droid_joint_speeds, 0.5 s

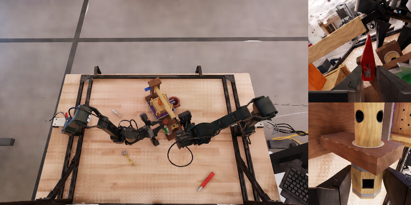R joints 16 100 53 -37 44 -14, 37 -142 78, 65 27 -71, 63 34 70, 32. L joints -10 125 45 76 -40 29, 19 -23 118, 48 -88 -4, -76 -39 -52, 16. Camera -298 5 1043, 43 1 -90, 1 -100 -1

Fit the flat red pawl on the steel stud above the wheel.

[0.00, 0.00, 0.01, 0.00, 0.00, 0.00, 0.76, -0.01, 0.03, 0.02, 0.04, -0.02, 0.70, 1.00]
